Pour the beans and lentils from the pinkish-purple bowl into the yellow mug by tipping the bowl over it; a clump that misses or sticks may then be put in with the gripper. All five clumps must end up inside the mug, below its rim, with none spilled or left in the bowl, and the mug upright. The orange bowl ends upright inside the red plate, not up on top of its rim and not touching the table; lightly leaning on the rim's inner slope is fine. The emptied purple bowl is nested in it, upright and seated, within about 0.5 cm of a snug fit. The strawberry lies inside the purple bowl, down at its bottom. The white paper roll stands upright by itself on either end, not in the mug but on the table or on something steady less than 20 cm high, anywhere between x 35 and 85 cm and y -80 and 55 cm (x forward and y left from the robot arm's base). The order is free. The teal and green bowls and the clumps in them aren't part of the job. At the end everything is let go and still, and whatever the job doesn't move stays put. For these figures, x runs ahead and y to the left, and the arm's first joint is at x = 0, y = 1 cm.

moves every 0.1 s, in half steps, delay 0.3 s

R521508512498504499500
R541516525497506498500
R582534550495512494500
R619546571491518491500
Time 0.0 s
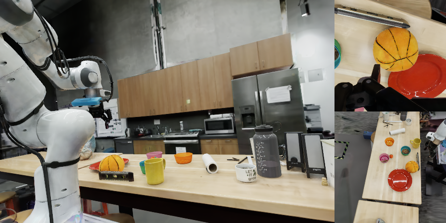C497 R410503477497598521402493519088e400422345

R643556589487522491460
R654560601484526491460
R656562608483526490460
R656562613483528490462
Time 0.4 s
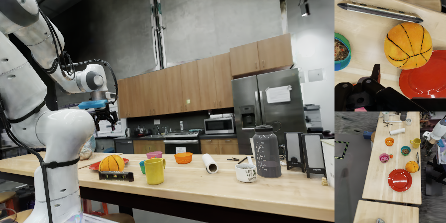C497 R417507481500598521403496523088e400420351

R653564613481528492470
R652562615481530492480
R653562616481530492489
R653564616483530493500
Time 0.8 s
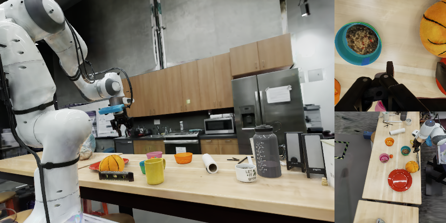C497 R441517493509599512407504536054e406414376

R654564614480530493500
R656564608480530493500
R657564607480530493500
R657564607480530493500
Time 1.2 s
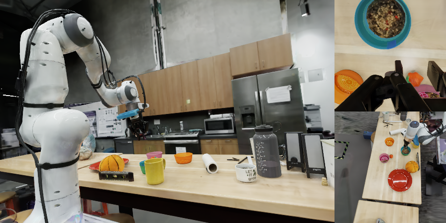C497 R463525507514599504413511548038e418415400

R656564605479528495500
R654562604479526495500
R631554592484522495500
R606546579486518495500
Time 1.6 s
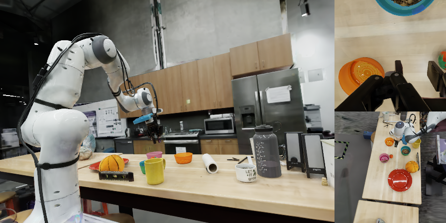C497 R484534520517598494421518558038e432426420

R566528555491512496500
R539512535492508497500
R518500520495504496500
R510492510495504496500
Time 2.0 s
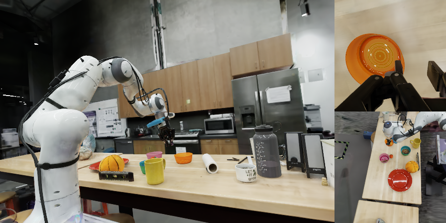C497 R502543531517598486427522564038e442441436

R506492502495502496500
R506494499495502496500
R506498499
R506502499
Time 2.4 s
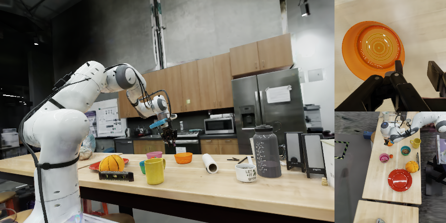C497 R504544535517597485428523565038e444446440

R503504500
hold
hold
hold
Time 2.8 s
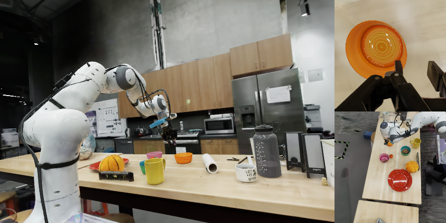C497 R505543535518597484428525565038e444447440

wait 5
R502514497
R506530495
R513556492
R520578490
R520586492
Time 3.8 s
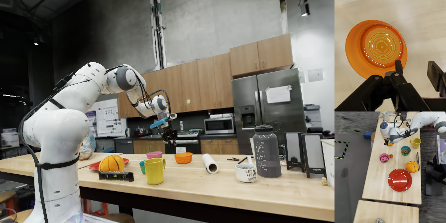C497 R505544535519597483429525565038e444448441

R519586491
R515574493
R513562492
R508540496504500501462
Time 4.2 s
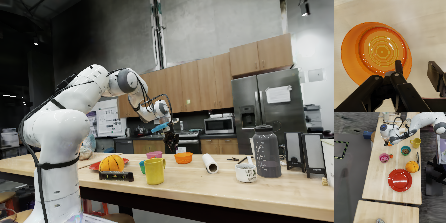C497 R507553533518597481429526565038e445451442

R507522497504500501462
R503510500504500501464
R503506502504500501473
R503506502504500501482
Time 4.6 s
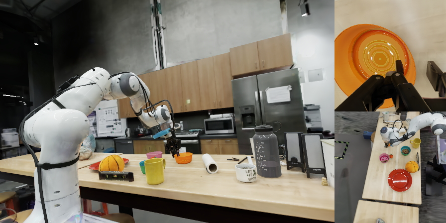C497 R509561532518596481429526565036e447454444

R503506502504500501491
R502506501
R500506500
R497504498
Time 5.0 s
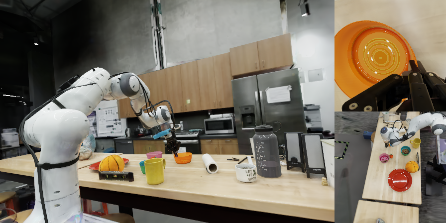C497 R509561532518596481429526565002e447455444

R494506498
R494506498
R494504498
R494504498
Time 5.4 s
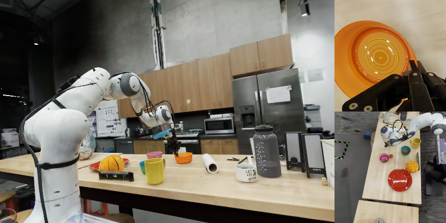C497 R510562532519597482429526565002e447455444

R494486498
R494470498
R494436498
R497402498
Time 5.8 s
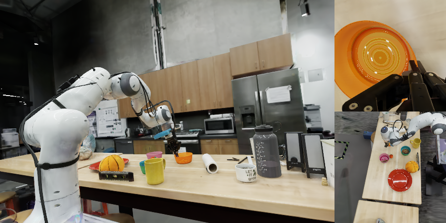C497 R510562532518597483429525566002e447454443

R498390496
R497392490
R495422489
R495450489
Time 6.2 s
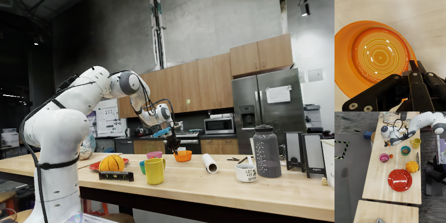C497 R509559533519597484429524566002e447453443

R495472489495498504498
R494482491495498504498
R496482492495498504498
R497480493
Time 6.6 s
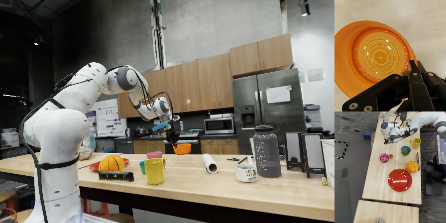C497 R510547533520597485430525566002e445448440

R498480496
R498480499
R500486503
R502494504
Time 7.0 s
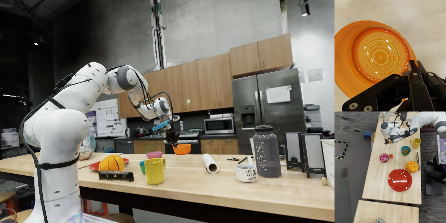C497 R509547532519597483429525566002e445448440

R502500504
R503504502
R503506502
R503506502
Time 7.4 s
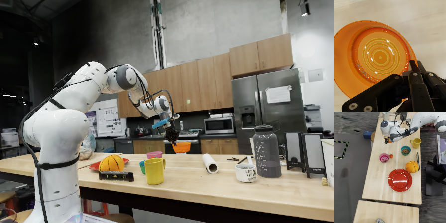C497 R509544532518597483428525565002e445447440

R503506502
R502506504
R502506504
R502504504
R502502504
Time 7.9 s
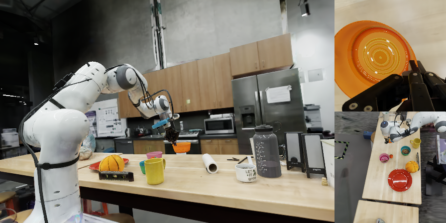C497 R509545532518597483428525565002e445447440

hold
hold
hold
hold
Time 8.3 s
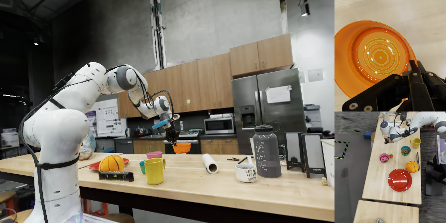C497 R509545532518597482428525565002e445448440

hold
R478494504500510500498
R457486508500518500498
R411476517500536500498
R376466524500550500498
R350464527498562499498
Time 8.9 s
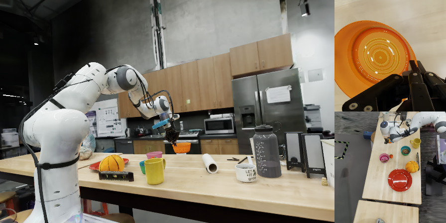C497 R508545533518597483429525566002e444448441

R338462526498570499498
R339468522497574498498
R344476521497576498498
R347484520497578498498
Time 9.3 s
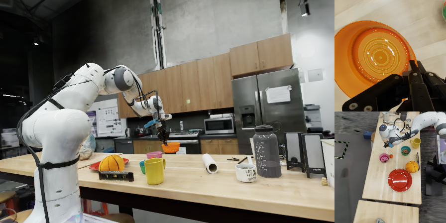C497 R490542538512597480445524580002e439448443

R349488521498578496498
R349492524498578496498
R348494526497576498498
R345496526497574498498
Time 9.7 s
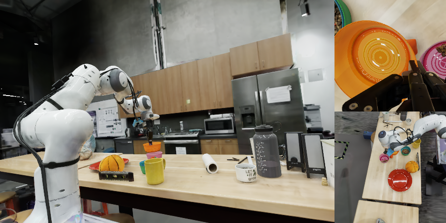C497 R468540543505597477472524593002e432447445

R346498529497574498498
R346504532497574498498
R346508532497574498498
R354524530497576498498
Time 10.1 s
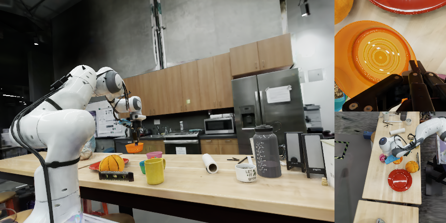C497 R440538548495597477510524597002e424448448

R363542532497578498498
R400572529500568497498
R431598524500556497498
R471600513500538497498
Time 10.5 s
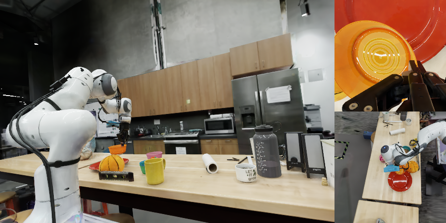C497 R418539552488597478538525589002e418449449

R493590503500526497498
R506570499501516498498
R507554497501512498498
R504530495501510498498
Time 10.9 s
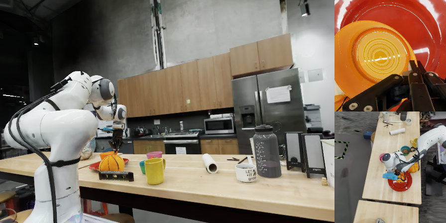C497 R403550556483597481560525576002e413454452

R502516494500508500498
R501506496500508500526
R501502496501508498526
R501502496501508498525
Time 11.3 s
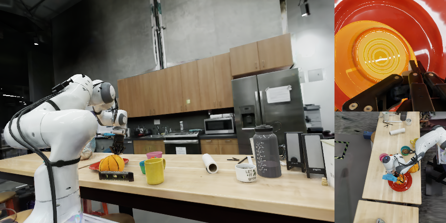C497 R403560557483597482563525574002e413458455

R501502496501508498516
R502502494500506500507
R501500491
R501498491
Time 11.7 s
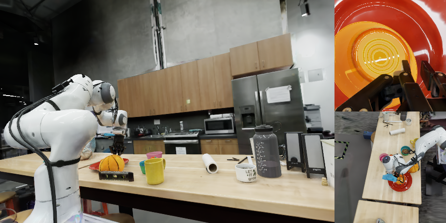C497 R403560557483597482563525573021e413458455

R500494493
R501492496
R501492496
R501496498
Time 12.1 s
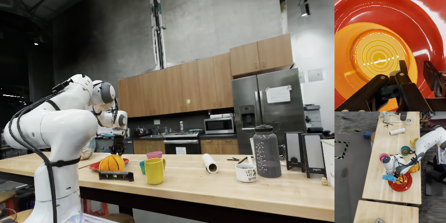C497 R403561557483597482565525572028e413458454

hold
hold
hold
R497502500
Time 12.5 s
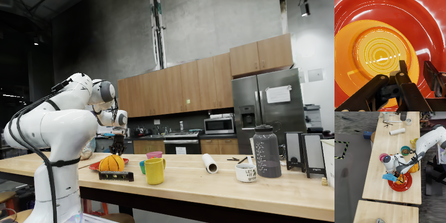C497 R403560556483597482566525571028e413456454

R498502503
R498502503
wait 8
R504478505
R509454509
R531412512505502504500
R552374510507504510500
R596382503513508519508
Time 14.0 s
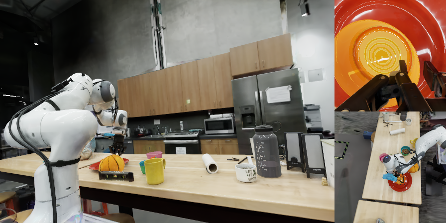C497 R403560556482597483566525571028e413456453

R632404495517510527508
R660446487519510531507
R669482482521510532500
R664506485524510532500
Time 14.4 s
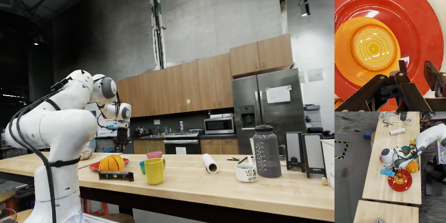C497 R412546561477597490567523571032e418452451

R655514491525510530500
R650514497528510530500
R650516505529512531500
R652518509532512531500
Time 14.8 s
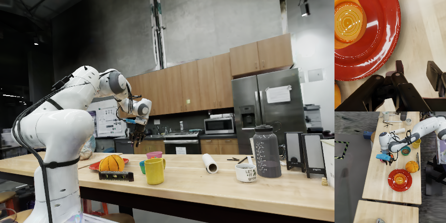C497 R439542561461592504568526569036e431450447

R657516515532512531500
R657514522533512529500
R656510524531510529500
R624506523524506525500
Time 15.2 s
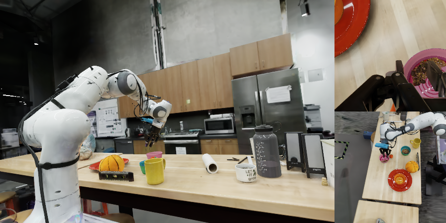C497 R464543559448583520569526568036e445453444

R596504520519502518500
R551502522512498511500
R515500521505496506500
R493500517500494503500
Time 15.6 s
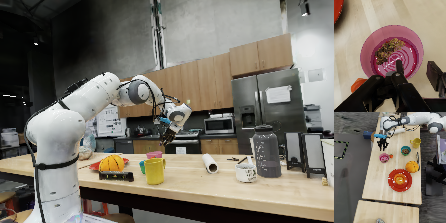C497 R488545560441572537571525566036e458464442

R483498513499494502500
R485500507497494500500
R487502501496496502500
R491504499
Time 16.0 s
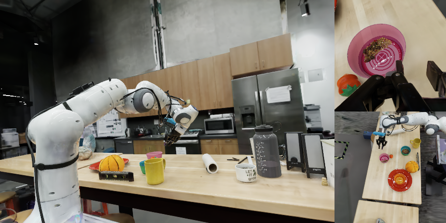C497 R494545562439568540571524567036e463473442

R497506498
R500506497
R502504497
hold
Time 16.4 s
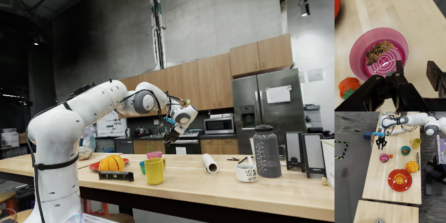C497 R492544563438568539569524568036e463474443

hold
hold
hold
hold
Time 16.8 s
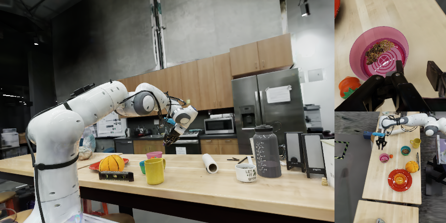C497 R492545563438568538569525568036e462475443

R488510506
R477522515
R458544531
R446562545
R448568548
R452566549
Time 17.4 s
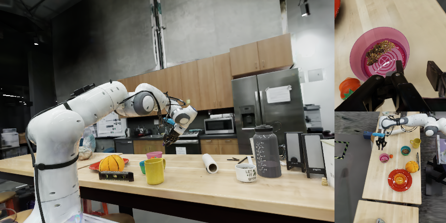C497 R490546563437568538569526568036e462476444

R464554543
R473542537504504498500
R489524529506504499464
R499512522506504499464
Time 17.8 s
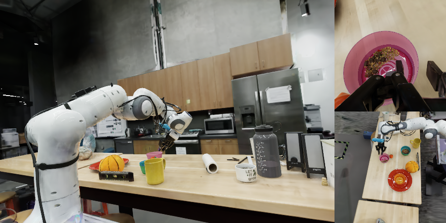C497 R482554568437569536568527569036e459479447

R505502516506506499466
R508500516506506499475
R507498515504506501484
R503498512504504501493
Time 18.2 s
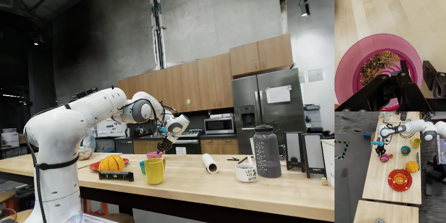C497 R478560570437569535568527569020e457483449

R503500510
R501500508
R501500506
hold
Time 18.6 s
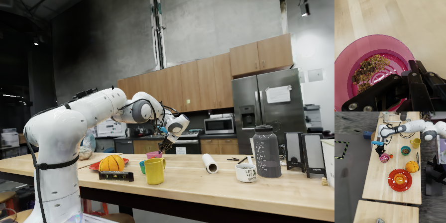C497 R479560571438570537569525568004e457483449

hold
hold
hold
R500484503
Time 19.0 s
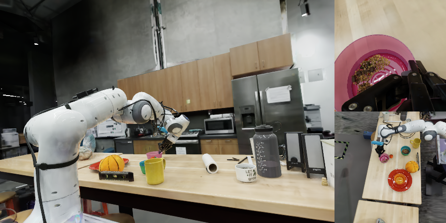C497 R479559572438569538569525568004e457483449

R502466504
R501434506
R499406504
R494402498
